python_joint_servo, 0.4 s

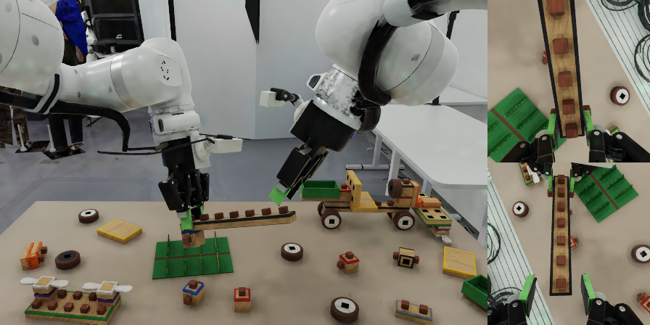R joints 13 -14 11 -126 35 120 -49, 439 -94 244, 1 50 -86, 86 -44 -25, 53. L joints -38 20 14 -90 -22 94 95, 498 69 157, -36 -17 -92, -86 44 25, 32. Camera -138 -20 528, 93 -1 -36, -1 -100 0
right.servo_j([0.232, -0.239, 0.194, -2.194, 0.609, 2.087, -0.849])
right.gripper.move(0.053)
left.servo_j([-0.670, 0.351, 0.246, -1.570, -0.384, 1.641, 1.659])
left.gripper.move(0.032)

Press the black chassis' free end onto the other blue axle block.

right.servo_j([0.253, -0.180, 0.225, -2.224, 0.639, 2.189, -0.863])
left.gripper.move(0.000)
